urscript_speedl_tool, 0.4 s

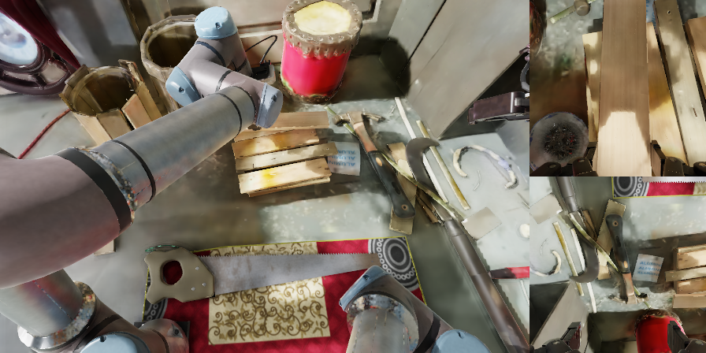R 368 354 281, -1 87 49, -100 -1 -1, 88. L -41 633 500, 21 98 1, 5 0 -100, 55. Camera 779, -2 90 44, 100 2 0

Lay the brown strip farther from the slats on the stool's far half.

speedl(in_tool([0.000, 0.000, 0.000, 0.00, 0.00, 0.00]), a=5) # right
rq_move(0) # right
speedl(in_tool([-0.009, 0.001, 0.037, 0.00, -0.02, 0.01]), a=5) # left
rq_move(213) # left
